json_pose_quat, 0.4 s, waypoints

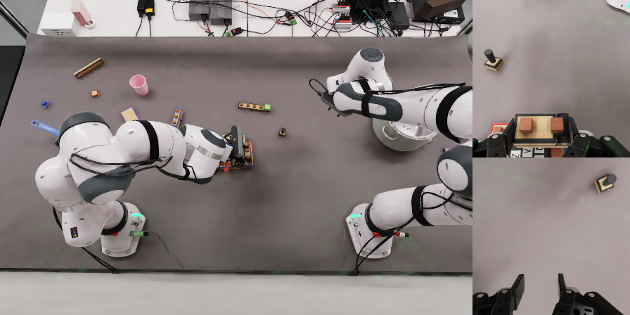R 436 -381 175, 0 0 -100, 67 74 0, 44. L 266 -11 91, 4 -68 -73, -100 -7 0, 64. Camera -154 26 1214, 34 1 -94, 1 -100 -1
{"right": {"position": [0.436, -0.381, 0.175], "rotation": [0.001, 0.361, 0.933, -0.001], "gripper": 0.044}, "left": {"position": [0.266, -0.011, 0.091], "rotation": [0.252, 0.681, -0.633, 0.268], "gripper": 0.064}}

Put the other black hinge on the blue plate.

{"right": {"position": [0.436, -0.381, 0.174], "gripper": 0.043}, "left": {"position": [0.264, -0.024, 0.082], "rotation": [0.259, 0.678, -0.631, 0.274], "gripper": 0.023}}
